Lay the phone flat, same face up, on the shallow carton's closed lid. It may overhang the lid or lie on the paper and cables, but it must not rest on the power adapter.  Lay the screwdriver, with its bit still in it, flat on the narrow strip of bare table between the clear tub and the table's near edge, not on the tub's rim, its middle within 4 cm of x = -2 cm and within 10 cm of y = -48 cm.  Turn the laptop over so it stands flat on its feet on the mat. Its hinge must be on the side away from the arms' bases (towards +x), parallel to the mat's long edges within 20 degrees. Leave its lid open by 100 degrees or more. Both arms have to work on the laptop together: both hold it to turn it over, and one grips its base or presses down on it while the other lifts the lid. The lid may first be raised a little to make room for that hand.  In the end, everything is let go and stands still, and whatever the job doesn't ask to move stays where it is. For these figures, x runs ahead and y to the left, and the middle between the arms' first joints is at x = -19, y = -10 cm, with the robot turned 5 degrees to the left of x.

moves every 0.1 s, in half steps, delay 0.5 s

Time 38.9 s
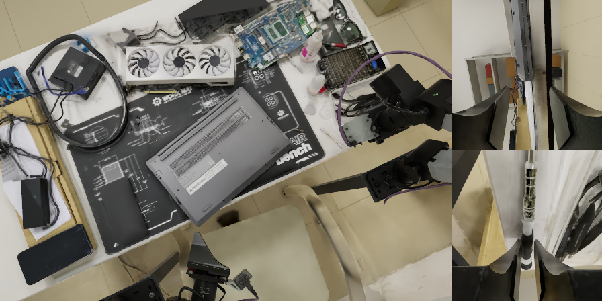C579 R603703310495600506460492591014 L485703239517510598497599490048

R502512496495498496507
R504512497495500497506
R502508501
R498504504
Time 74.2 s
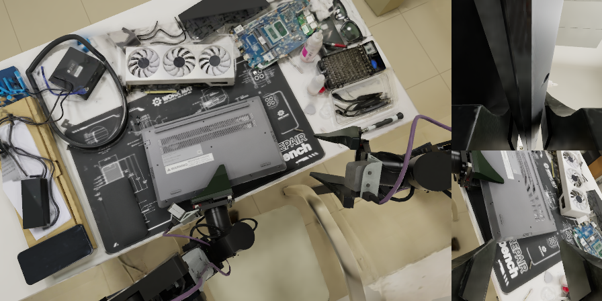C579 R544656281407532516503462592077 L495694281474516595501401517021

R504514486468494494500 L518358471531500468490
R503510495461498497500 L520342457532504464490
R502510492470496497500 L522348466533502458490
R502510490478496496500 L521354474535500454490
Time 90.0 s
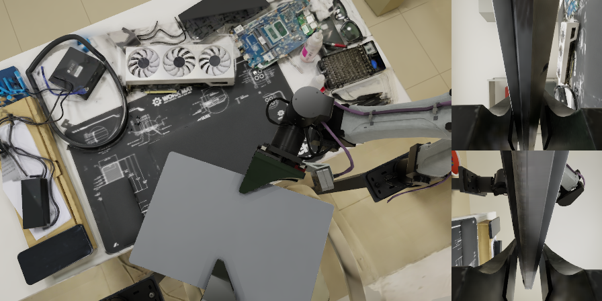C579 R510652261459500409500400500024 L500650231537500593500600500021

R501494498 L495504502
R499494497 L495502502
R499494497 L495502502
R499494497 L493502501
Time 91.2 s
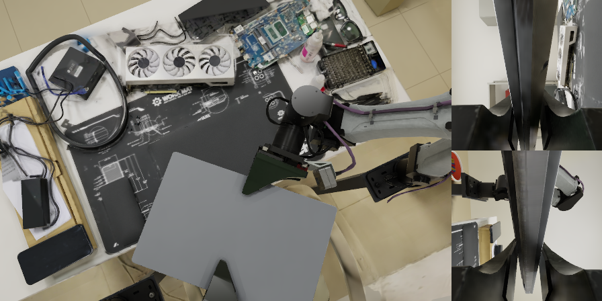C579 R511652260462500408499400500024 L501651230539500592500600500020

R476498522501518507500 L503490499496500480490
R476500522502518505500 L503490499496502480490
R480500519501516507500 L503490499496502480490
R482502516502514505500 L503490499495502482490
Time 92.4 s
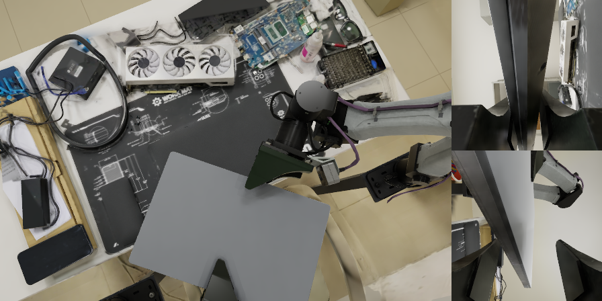C579 R513651266457500410499400500068 L500651231537500593496600501021

R557508553488540474500 L504500500
R557516553482542467500 L504500500
R554530554478544463500 L505500498
R552542553474544457500 L505500498
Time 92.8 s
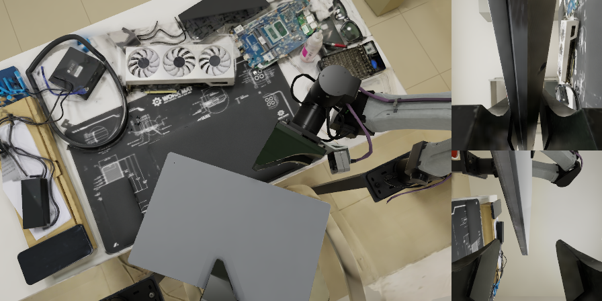C579 R517650275445500417498400501068 L499651231536500593499600501021

R554544554471546458500 L501506521499492502490
R554544554471546458500 L498514541500482500490
R555552552469544457500 L495522566498470499490
R553552552469544459500 L496526580498460499490
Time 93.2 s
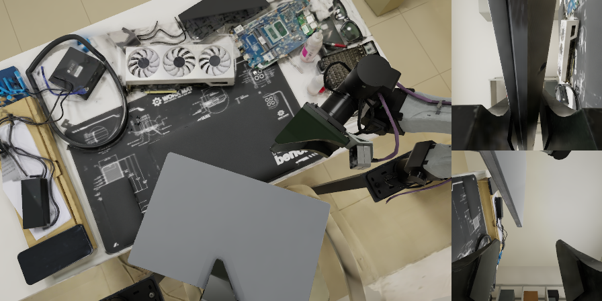C579 R527646284428501430494400504068 L499651231536500593499600501021

R539554534472532465500 L503514559498470495490
R538552531471530467500 L506508558499472488490
R540550532473530468500 L504508562501470485490
R538542531476528471500 L506508558501472485490
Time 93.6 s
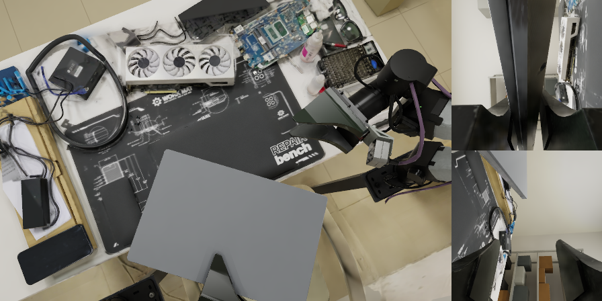C579 R535644293414505449486402514068 L498653236529500596497600500021

R541532530477530474500 L499512568501468489490
R541524530476530476500 L493514572501466489490
R539514529481528480500 L495512566501468489490
R537510529483528481500 L495516571502468490490
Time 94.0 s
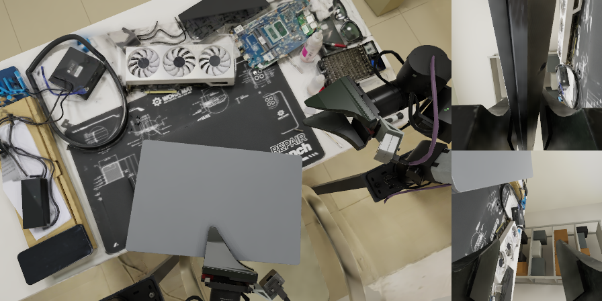C579 R541647299407512465478406526068 L496657247512502599495600499021

R537512529481528480500 L493520572502468492490
R535512525482524483500 L497518563502472492490
R524510514486516487500 L492522565501470494490
R513510501489508490500 L491528566501470494490
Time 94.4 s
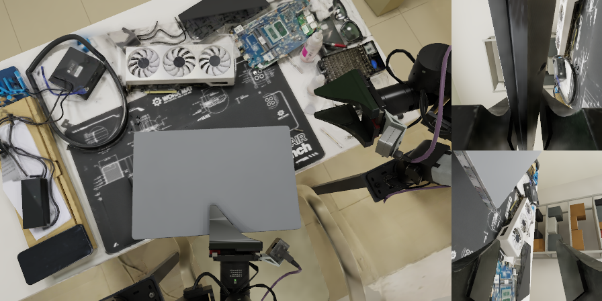C579 R547650305404519480475410537068 L495661259495502600496600498021

R507508494492502494500 L494526555500474496490
R503502495493500497500 L490542550498476499490
R503498495 L488552545495476502490
R501496494 L493544534495480502490
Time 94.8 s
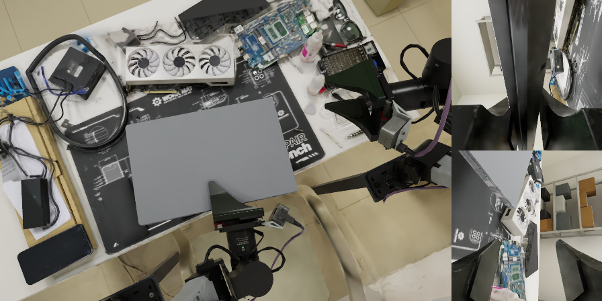C579 R552650310403524491474414545068 L494664270482502598499600498021

R501496494 L492550521495484502490
R500500496 L490548506495488502490
R500500496 L489548499496488500490
R500500496 L490538498497488501490
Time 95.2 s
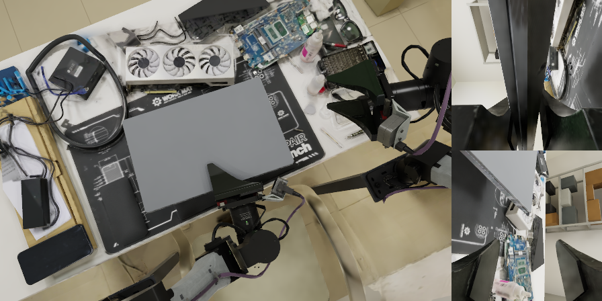C579 R552651310404527493473416547068 L493670280472503596502600498021

L489530495499486502490
L486522493500482500490
L482514491502480501490
L476510489504478502490
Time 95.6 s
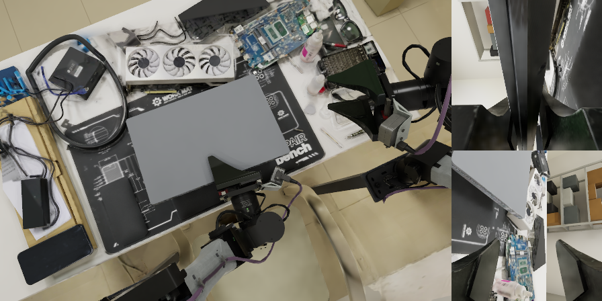C579 R552651310404527492473417549068 L494678284471507595503600494021

L473508487505476503490
L471508486506474505490
L468506487506474505490
L468498487508474506490
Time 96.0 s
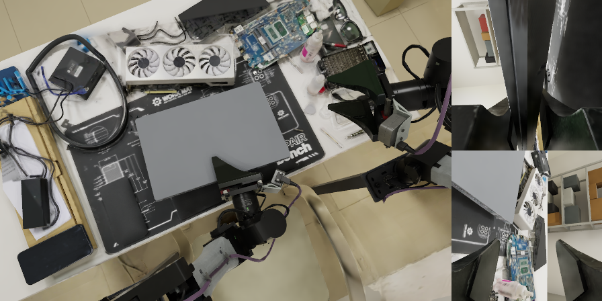C579 R553651310404527492472417549068 L496684285475512596503599489021

L467488486509472504490
L467482486511472505490
L465478486511470505490
L463476485513470506490
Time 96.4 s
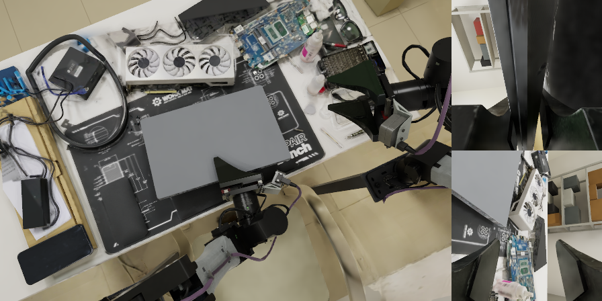C579 R552651310404527492472417549068 L496688285476514596504599486021

L463476485513470506490
L463476485513470506490
L461476484513470506490
L459480483512470508490
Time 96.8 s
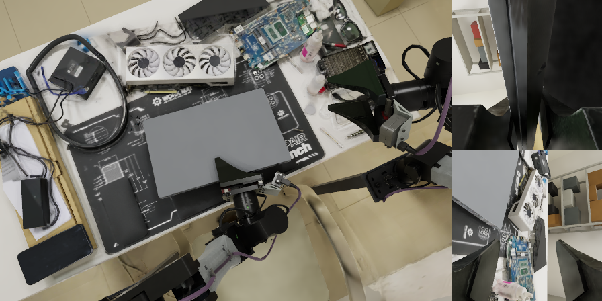C579 R552651309404527491472417549068 L497690285478516596504599484021

L458482482512472508490
L462484482509476509490
L467486485509480509490
L473486487508484506490
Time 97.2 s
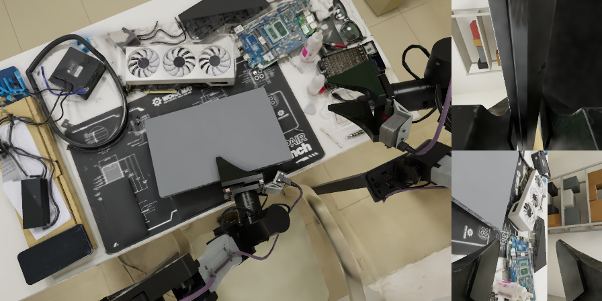C579 R552651309404527491472417549068 L498689285477516596506599485021

L479490488506488505490
L486494491503492504490
L490498493500496504490
L494502495
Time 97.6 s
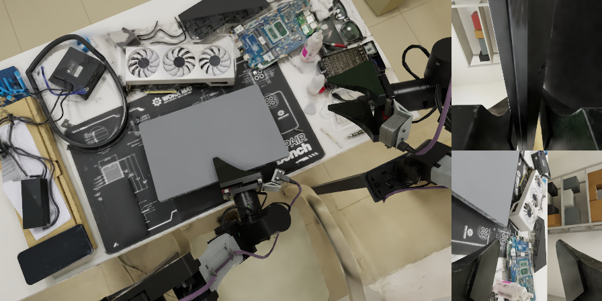C579 R552651309404527491472417549068 L495688284470513595505599488021

L497504496
L497504496
L496504498
L496504498
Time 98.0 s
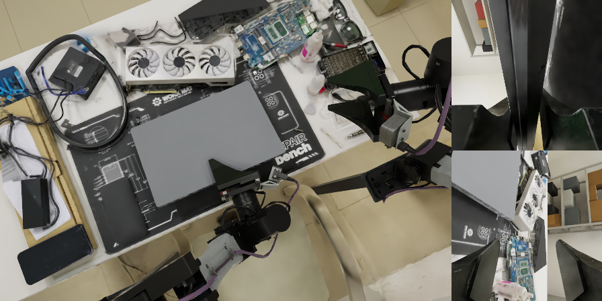C579 R552651309404527491472417549068 L493686283465509593505600492021

L497504496
L498504499
hold
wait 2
L502510501
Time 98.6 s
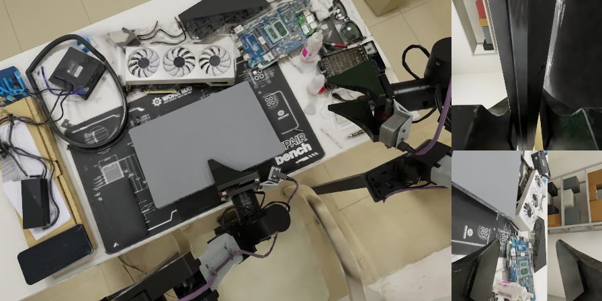C579 R552651309404527491472417549068 L492687283465509593504600492021

L502520501496502500490
L502530501494502499490
L502540501491502500490
L504546502489502499490
L505550503489502499490
L507548503490502498490
L509542504493500497490
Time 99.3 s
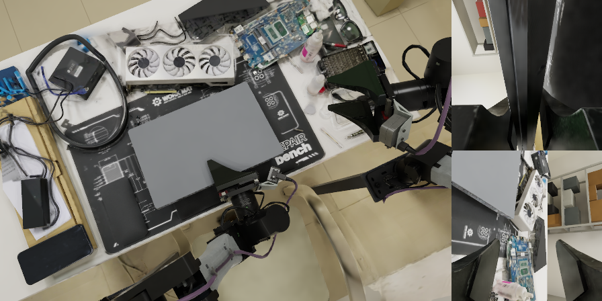C579 R552651309404527491472417549068 L492687283465510593503600491021

L508526506495498497490
L508522506495500502490
L506524505489500504514
L505526504488500503506
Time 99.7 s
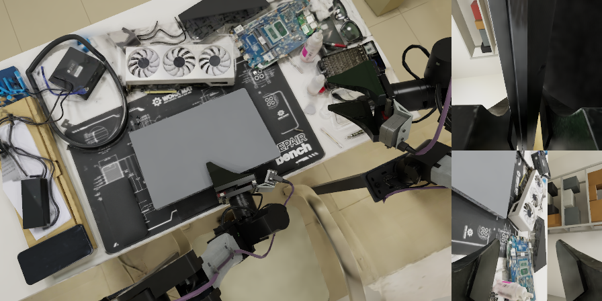C579 R552651309404527491472417549068 L491693282466514593503599486021

L505530504483502503514
L505538503480504500500
L505542503477506498512
L505544503475506497507
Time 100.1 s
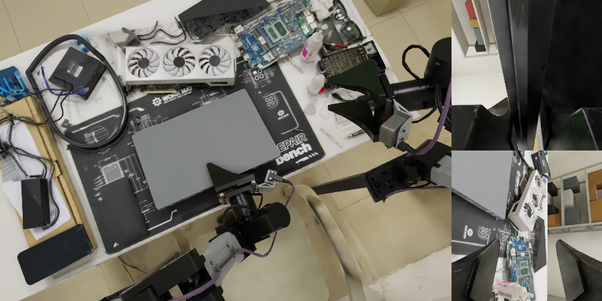C579 R552651309404527491472417549068 L491694282465515593506599487021

L505542503477508498500
L505540503477508498500
L516540475478514499500
L527540447478520499500
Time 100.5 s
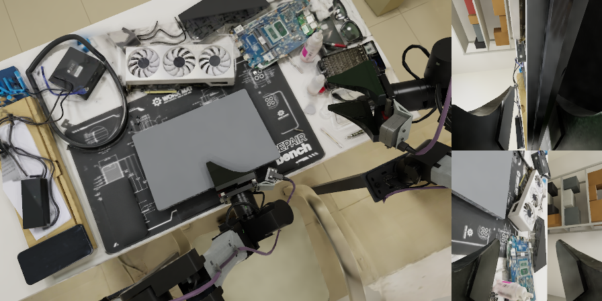C579 R552651309404527491472417549068 L491694282462515591506599486040

L525540443478520499500
L535536421479526501500
L539534408479528501500
L531532415479526501500
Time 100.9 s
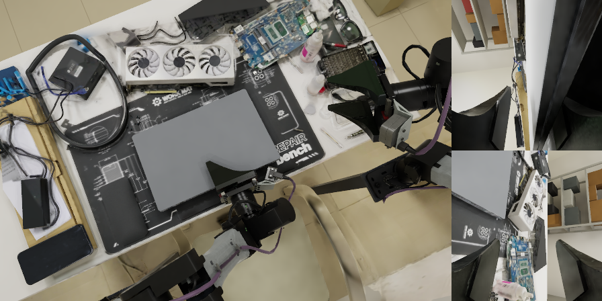C579 R552651309404527491472417549068 L491695282461517591507599485045

L527530413481528502500
L518528414482528505500
R485512504491498496460 L498522435467522504516
R470526508479498492460 L478544457443520504517
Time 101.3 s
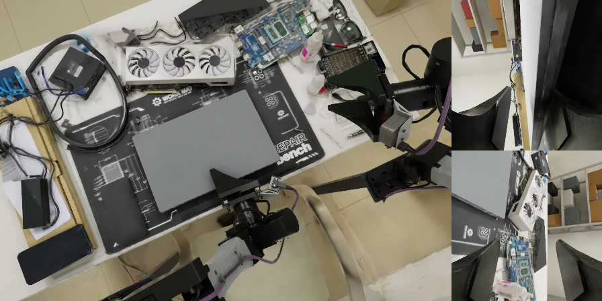C579 R552651309404527491472417549068 L496696275468518593507598484045

R452538513468498487460 L462560473426516507511
R439550518459498483470 L455576474413514507500
R433546521458502482476 L456590471405510510500
R430536527461506484494 L462596464398508510500
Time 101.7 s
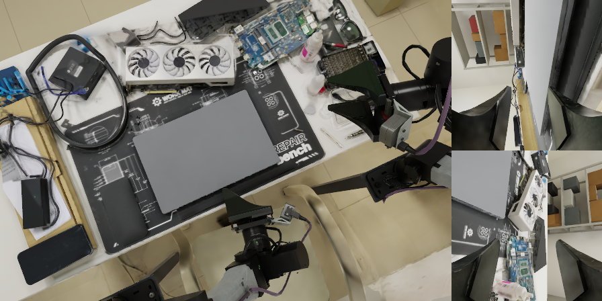C579 R552651309404527491472417549054 L504689263480514597510599488050

R427532528462508482500 L468596461397504507500
R427530528464510483500 L468594454396502504500
R425536529463512480500 L468594450395500503500
R426544525462512478500 L469594443393498503500
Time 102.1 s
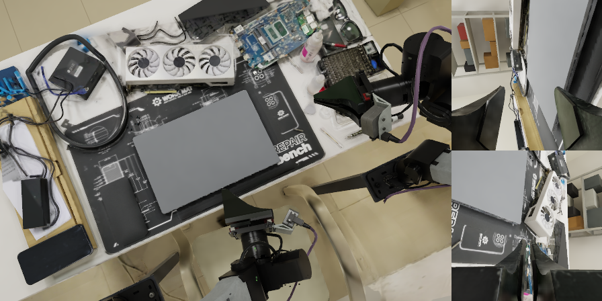C579 R545662311408534482463433564000 L501683264484529594514595473061

R429546524463514476500 L473592441395498502500
R436542523466514478500 L475592435398500501500
R449534518471512482500 L477596427405500504500
R457528515476512484500 L479602422407502505500
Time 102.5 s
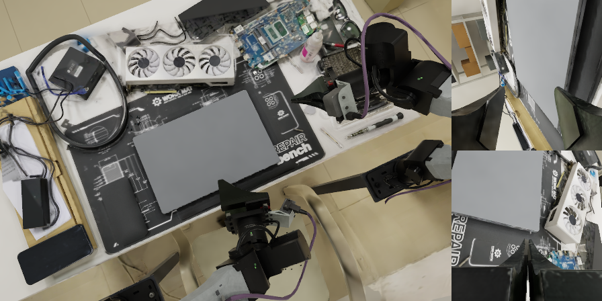C579 R535669314411539476458452577000 L500684268484553584515585450061

R464526512481510484500 L480604420409504506500
R464524510483508485500 L482606421409502506500
R470522508486508487500 L481604418413502506500
R480520504490506489500 L485600418411502502500
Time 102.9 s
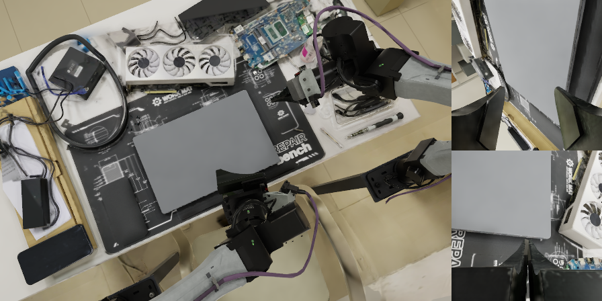C579 R525676317415544472457472586000 L499683272487570570521571433061

R489518499493504492500 L488600417406502498500
R491514500494502493500 L488596417409500497500
R493514501496502494500 L490596413406500493500
R493514501496502494500 L492594408403500490500
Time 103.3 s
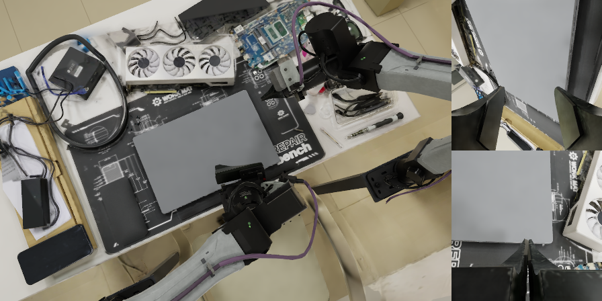C579 R520678318416546471459481589000 L499684274489580559521560423061

R493512501498502495500 L496590405406500489500
R494512499 L494586400415498493500
R496506498 L496582392422498497500
L497578388429498500500
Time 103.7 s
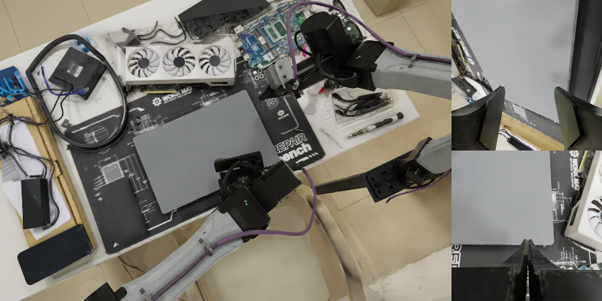C579 R520679318416546471460484590000 L499686277493588547522547415061

L498576391432496499500
L497576393436496501500
L498574395436494501500
L496568401440494501500
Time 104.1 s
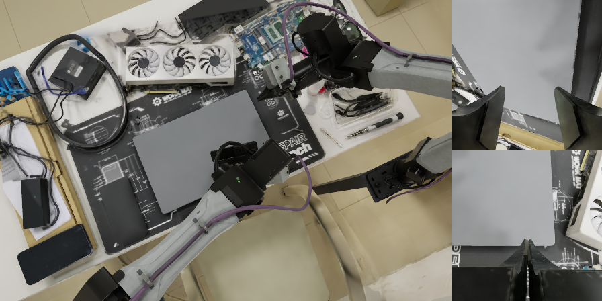C579 R519681318417548471460485590000 L498688279497593536523536410061

L499550409446494497500
L502528421457496493500
L505516434464498492500
L506512445470500493500
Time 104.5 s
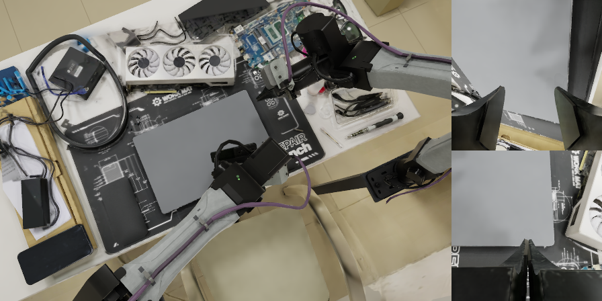C579 R519680319417548472460485591000 L498691277496595531521531407061

L507510457475502493500
L508508468481502493500
L510506478487502494500
L508506488494502495500
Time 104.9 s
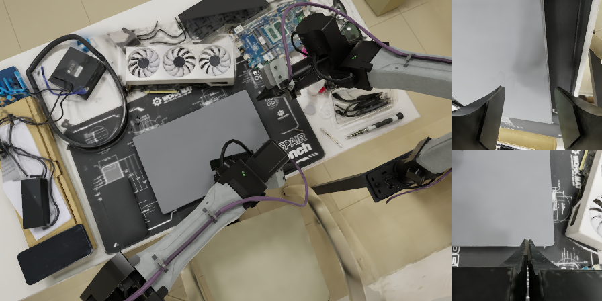C579 R519680319417548472461485591000 L497696271493598518524519405061

L507504494
L503504499
hold
hold
